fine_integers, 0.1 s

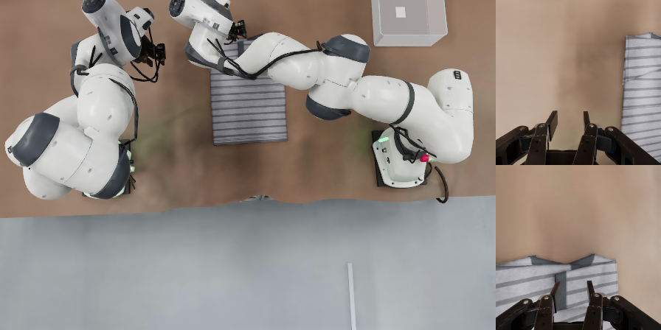R 418 28 79, 20 -48 -85, 1 -87 50, 40. L 300 314 136, 1 -21 -98, 1 -98 21, 40. Camera -287 13 1303, 18 0 -98, -4 -100 -1
41805,2782,7895,26125,884,2537,4036,29981,31396,13648,29332,178,96,4006

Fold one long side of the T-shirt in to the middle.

41726,2831,8199,26232,905,2528,3988,29989,31407,13655,29336,184,100,3980
